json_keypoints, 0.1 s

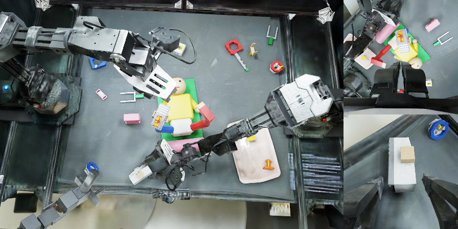R -239 98 27, -32 85 -43, 69 52 50, 50. L -71 72 309, 0 -23 -97, 55 81 -19, 0. Camera -292 25 909, 28 0 -96, 5 -100 1
{"right": {"points": [-200.6, -3.3, 78.5, -263.3, 80.0, 9.5, -214.5, 116.3, 44.9]}, "left": {"points": [-71.0, 100.1, 426.0, -65.2, 80.5, 307.4, -76.2, 64.2, 311.2]}}

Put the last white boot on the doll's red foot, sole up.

{"right": {"points": [-205.0, -7.7, 92.2, -268.5, 75.4, 23.5, -219.4, 112.3, 59.5]}}
